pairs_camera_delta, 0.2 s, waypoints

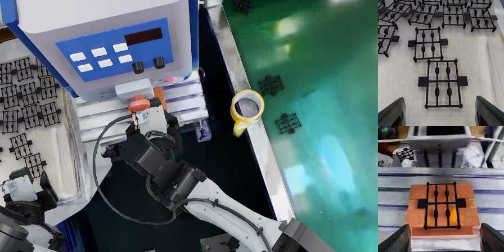R -85 -16 956, -21 -64 74, 97 -25 5, 62. L -399 138 1100, -27 -63 73, 94 -32 7, 63. Camera 1212, 0 -25 -97

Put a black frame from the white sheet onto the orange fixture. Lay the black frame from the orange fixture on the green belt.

R: position x=-2 y=-1 z=+16 rotation rx=-0.4 ry=-1.4 rz=+0.2 grip=-1 | L: position x=+2 y=+3 z=+17 rotation rx=-0.4 ry=-1.0 rz=+0.2 grip=-1
